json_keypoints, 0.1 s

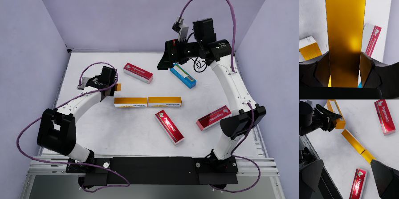R 367 -61 363, 37 78 -50, 67 -60 -44, 91. L 389 220 146, 63 28 -72, 77 -17 61, 42. Camera -160 6 960, 49 1 -87, 0 -100 -1
{"right": {"points": [321.8, -155.5, 422.5, 329.3, -28.2, 387.3, 404.0, -94.8, 338.4]}, "left": {"points": [313.0, 186.6, 232.9, 413.1, 214.3, 165.2, 365.3, 224.9, 127.2]}}

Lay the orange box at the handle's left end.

{"right": {"points": [327.3, -153.2, 423.1, 341.3, -26.9, 386.1, 414.7, -97.4, 340.9]}, "left": {"points": [328.7, 235.9, 208.4, 391.9, 285.3, 115.0, 339.4, 291.7, 99.2]}}
